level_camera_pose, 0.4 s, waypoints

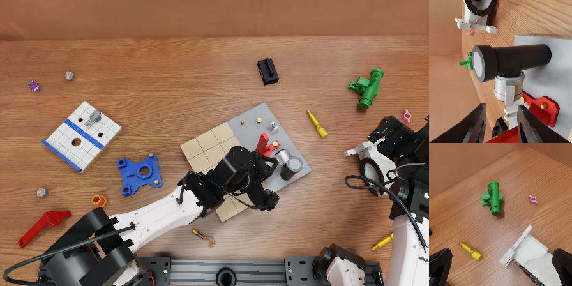R 416 628 263, 34 58 74, 83 18 -53, 94. L 140 746 225, 76 52 39, -46 85 -25, 29. Camera 888, 0 93 36, 100 0 0
R604657316534558574583518447094 L535687306576552539454585475029

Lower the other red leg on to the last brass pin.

R604657316533558574583520447094 L533688307573554542452584474031
